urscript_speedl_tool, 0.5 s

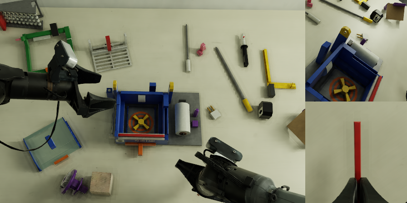R 159 782 135, 8 99 10, 83 -1 -56, 5. L -93 652 326, 86 48 19, 41 -40 -82, 99. Camera 849, 3 91 42, 100 -4 0

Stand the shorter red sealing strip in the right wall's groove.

speedl(in_tool([0.018, -0.063, -0.028, 0.10, 0.00, -0.20]), a=5) # right
rq_move(255) # right
speedl(in_tool([0.000, 0.000, 0.000, 0.00, 0.00, 0.00]), a=5) # left
rq_move(1) # left
